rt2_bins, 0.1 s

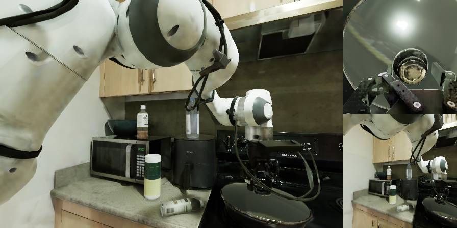R 601 -349 163, 0 0 -100, -58 81 0, 69. Camera -33 -312 394, 90 44 5, 44 -90 1

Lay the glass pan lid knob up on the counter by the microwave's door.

0 128 128 128 128 128 128 56
